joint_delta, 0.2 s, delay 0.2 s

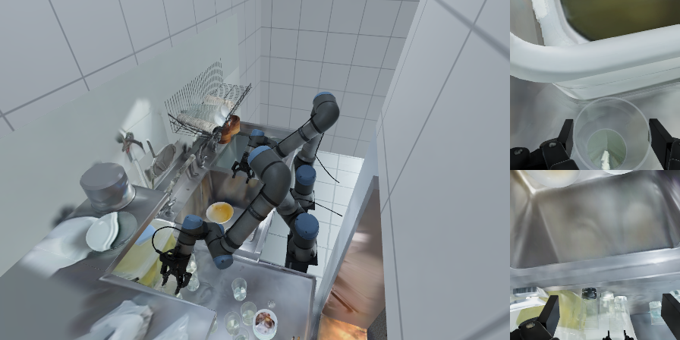R joints -85 -81 -143 -21 130 125, 387 -115 542, 27 67 -69, -93 38 0, 88. L joints -55 -113 -113 -7 112 -27, 567 537 509, 25 62 -75, 93 -37 0, 67. Camera 145 985 1604, 10 -75 -66, -99 -13 0

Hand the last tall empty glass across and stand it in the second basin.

R500500500500500500499 L498514503487502499460
